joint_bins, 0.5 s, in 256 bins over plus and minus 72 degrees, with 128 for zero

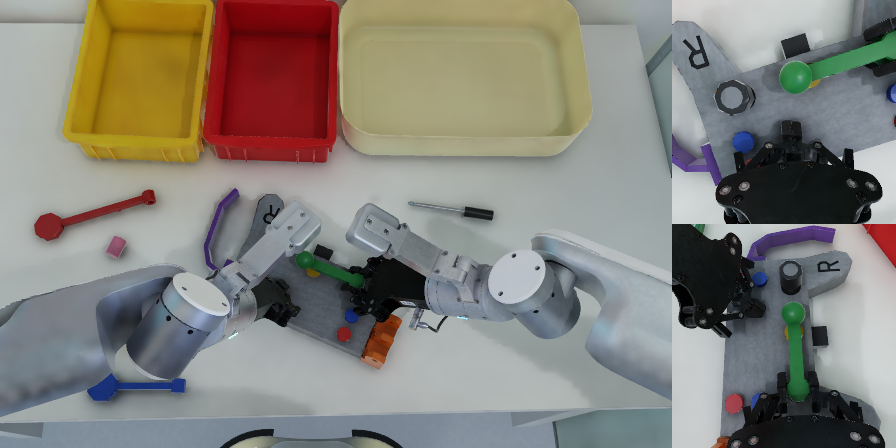R joints 75 55 -99 -109 65 28 10, 399 -46 58, 26 64 -72, 92 -38 -1, 19. L joints -63 44 84 -117 -103 46 47, 393 53 40, 40 -31 -86, -62 -78 0, 0. Camera 162 5 857, 37 -3 -93, 2 -100 3

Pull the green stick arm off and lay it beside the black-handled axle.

132 130 130 124 132 133 129 0 128 128 128 128 128 128 129 0
